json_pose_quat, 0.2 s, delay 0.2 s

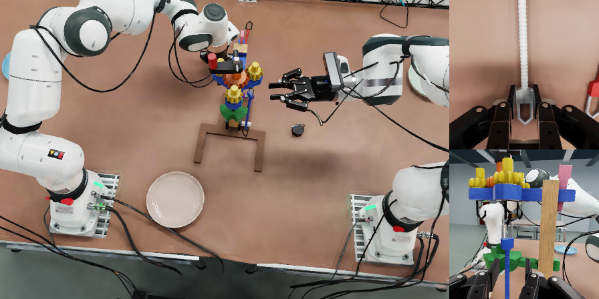R 262 -89 330, -15 99 -1, 99 15 -1, 36. L 575 104 16, 16 -1 -99, -4 -100 0, 24. Camera -283 21 1153, 39 2 -92, 8 -100 1
{"right": {"position": [0.262, -0.089, 0.330], "rotation": [0.538, -0.465, -0.535, -0.456], "gripper": 0.036}, "left": {"position": [0.575, 0.104, 0.016], "rotation": [0.002, 0.997, -0.021, 0.081], "gripper": 0.024}}

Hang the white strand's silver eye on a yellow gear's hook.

{"left": {"position": [0.575, 0.104, 0.039], "gripper": 0.000}}
